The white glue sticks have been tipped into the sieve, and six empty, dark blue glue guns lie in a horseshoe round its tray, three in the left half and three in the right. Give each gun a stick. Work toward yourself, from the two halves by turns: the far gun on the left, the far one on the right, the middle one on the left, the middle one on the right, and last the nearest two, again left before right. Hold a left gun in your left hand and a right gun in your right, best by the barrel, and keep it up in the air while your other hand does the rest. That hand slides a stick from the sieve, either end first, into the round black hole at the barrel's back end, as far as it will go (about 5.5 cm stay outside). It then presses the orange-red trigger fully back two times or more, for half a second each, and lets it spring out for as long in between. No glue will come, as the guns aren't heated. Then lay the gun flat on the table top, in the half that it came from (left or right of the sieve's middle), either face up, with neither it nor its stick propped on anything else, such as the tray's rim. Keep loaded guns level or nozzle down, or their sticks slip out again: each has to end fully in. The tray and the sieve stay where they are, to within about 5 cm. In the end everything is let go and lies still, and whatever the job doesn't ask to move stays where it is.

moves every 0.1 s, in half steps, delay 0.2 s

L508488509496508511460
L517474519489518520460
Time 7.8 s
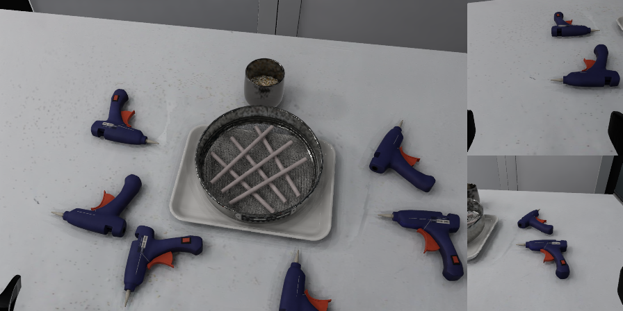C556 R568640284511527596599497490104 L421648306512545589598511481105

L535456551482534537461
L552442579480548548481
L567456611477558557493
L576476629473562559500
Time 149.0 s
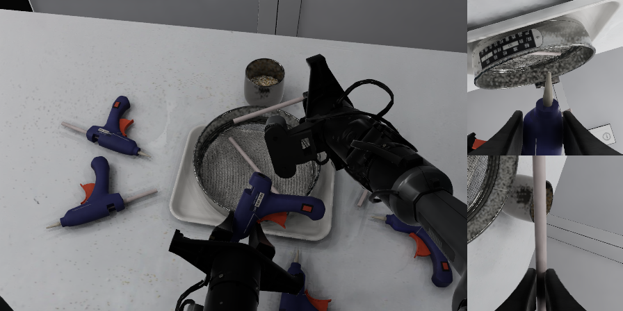C556 R528637373475542587463412531006 L502652323509543590407471523029

R459322438585426449495
R453342414580426446495
R453362398576426443495
R452408392563436449495
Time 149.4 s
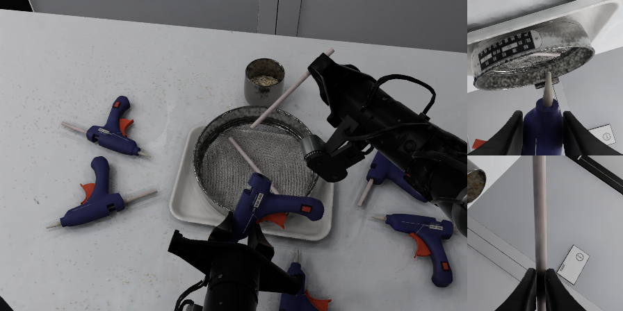C556 R524616365447517583439425476006 L502653323509543590407471523029

R454444394551446455495
R461478421536466474495
R467492447524480488495
R477482471516490497495
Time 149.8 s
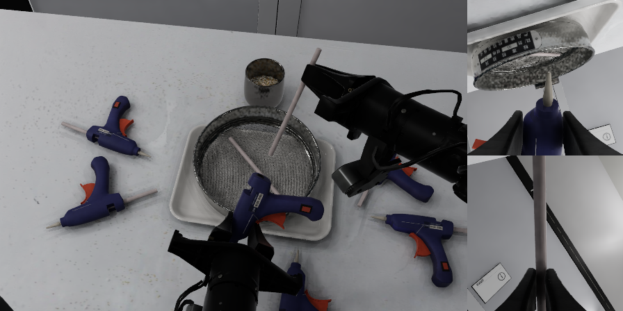C556 R519611350427513568436451441006 L502653323509543590407471523029

R481468483512494502495
R482456489512496502495
R482456489513496504495
R482456489511496504495
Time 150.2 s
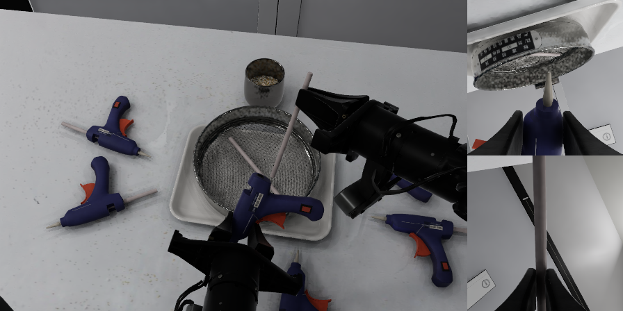C556 R518615347426514566436454439006 L502653323509543590407471523029

R484454490511496504495
R487460492509496503495
R491470495508498501495
R494482499
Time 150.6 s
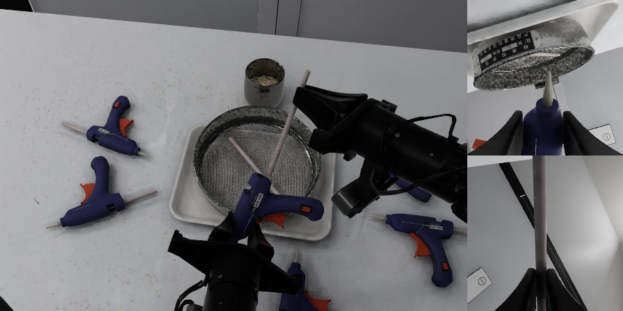C556 R517612346425512566437455436006 L502653323509543590407471523029

R498490500
hold
hold
hold
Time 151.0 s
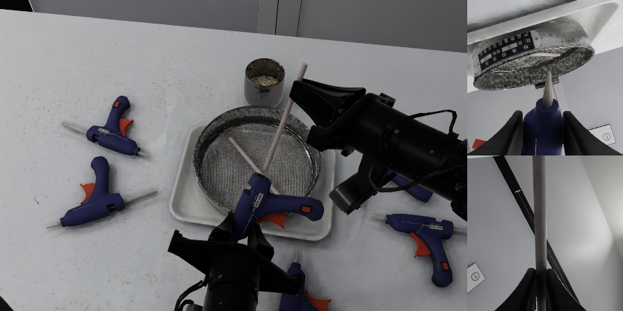C556 R516609346425510565438456435006 L502653323509543590407471523029

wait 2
R501508494503504504495
R500512486507506507495
R497518484505506505495
R495520485
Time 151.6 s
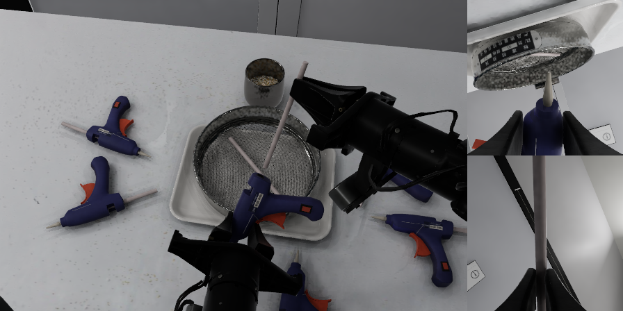C556 R516609346426507567437456435006 L502653323509543590407471523029

R494516489
R496514490
R497512492
R497510492
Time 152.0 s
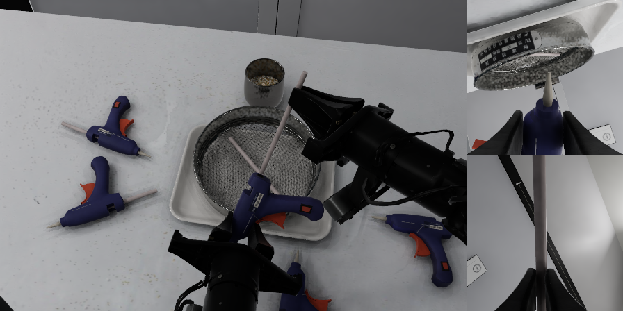C556 R515611344427506568437457436006 L502653323509543590407471523029

R497508494
R499508494
R499508492
R499508492
